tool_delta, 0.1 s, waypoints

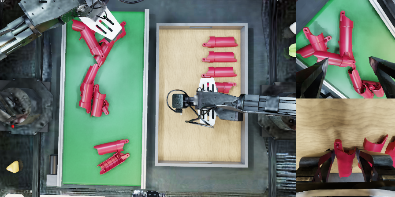R 200 853 12, 28 96 0, 2 0 100, 40. L -148 695 233, 8 99 9, 76 0 -65, 64. Camera 885, -3 100 3, 100 3 0

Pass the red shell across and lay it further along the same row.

R500500499500500500513 L507501511500501501493
